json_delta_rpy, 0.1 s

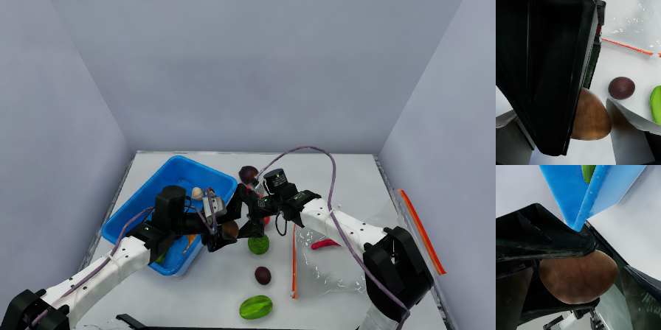R 276 57 194, 3 88 -48, -3 -48 -88, 89. L 269 56 193, 24 -92 -32, -97 -26 1, 67. Camera -81 -7 864, 66 2 -75, 2 -100 -1

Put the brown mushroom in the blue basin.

{"right": {"position": {"x": 0.4, "y": -9.7, "z": 5.2}, "grip": 0.98}, "left": {"position": {"x": -1.8, "y": 7.2, "z": 3.0}, "rotation": {"roll": 0.4, "pitch": -0.1, "yaw": 0.0}, "grip": 0.29}}
